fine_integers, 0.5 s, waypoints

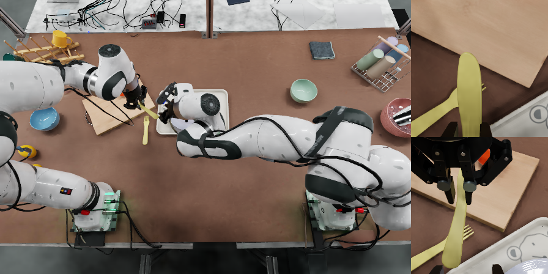R 350 210 199, 35 57 -74, 85 -52 1, 43. L 405 336 143, -1 1 -100, 82 -57 -2, 21. Camera -97 20 1040, 36 1 -93, 0 -100 -1
35013,20964,19923,-23060,-12996,-8909,4340,40521,33616,14329,-27687,-14569,151,2076

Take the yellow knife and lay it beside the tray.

35019,20947,19904,-23067,-12976,-8896,4365,40020,30302,16522,-27390,-15305,21,0
